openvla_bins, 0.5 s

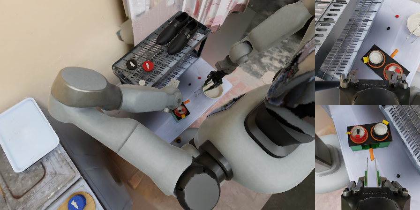R 303 -110 983, -29 43 85, -37 -87 32, 37. L 70 -34 926, 8 -3 100, 94 33 -7, 72. Camera 1091, 0 -34 -94

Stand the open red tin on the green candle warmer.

128 128 128 128 128 128 87 99 91 46 142 118 87 182
